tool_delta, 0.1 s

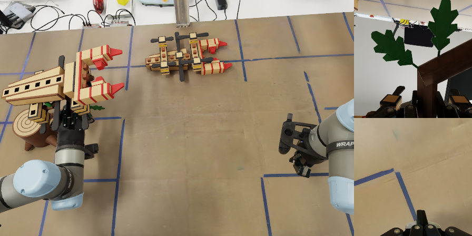R 299 677 160, 0 100 0, 33 0 95, 0. L -370 607 346, -14 0 99, -98 12 -14, 25. Camera 786, -6 91 41, 100 7 0

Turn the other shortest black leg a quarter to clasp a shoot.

R500500500500500500499 L503504499500500500475
